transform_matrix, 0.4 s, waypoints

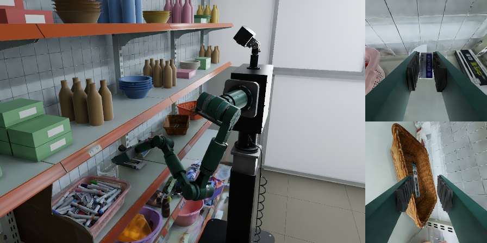R 429 -459 135, 71 60 -37, 50 -6 86, 36. L 546 380 126, 85 -9 -52, -10 -99 0, 20. Camera -225 1396 779, 35 -87 -34, -93 -37 0
right matrix: -0.491 0.504 0.711 0.429 0.801 -0.060 0.596 -0.459 0.343 0.862 -0.374 0.135; gripper: 0.036
left matrix: 0.513 -0.103 0.852 0.546 -0.053 -0.995 -0.088 0.380 0.857 0.000 -0.516 0.126; gripper: 0.020

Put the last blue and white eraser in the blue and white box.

right gripper: 0.035
left matrix: 0.543 -0.192 0.817 0.539 -0.104 -0.981 -0.161 0.220 0.833 0.002 -0.553 0.109; gripper: 0.000
